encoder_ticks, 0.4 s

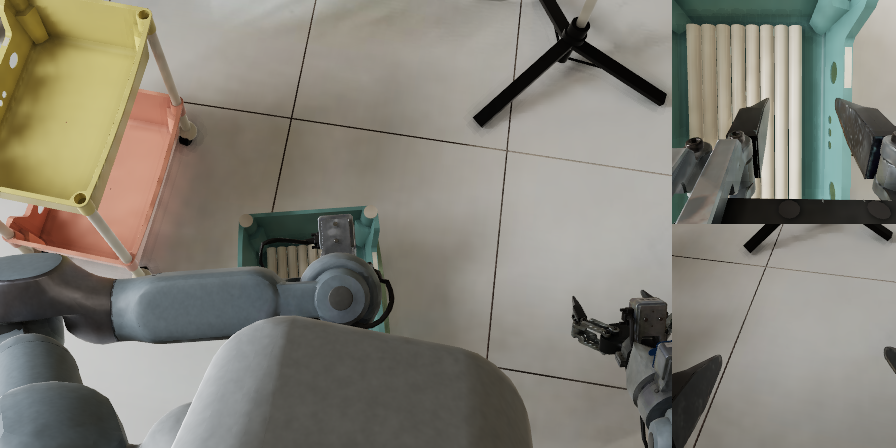R joints -96 54 38 106 27 -19 -13, 409 -333 203, 77 21 -60, 26 -96 1, 101. L joints 28 -58 46 -112 -109 -1 -87, 368 54 203, 36 5 -93, 25 -97 5, 43. Camera 20 1 1354, 35 6 -94, 18 -98 0
960,2666,2478,3250,2352,1836,1900,101,2365,1387,2568,769,802,2041,1054,43

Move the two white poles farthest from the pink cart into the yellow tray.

960,2666,2478,3250,2352,1836,1900,101,2396,1381,2619,782,850,1994,1080,43
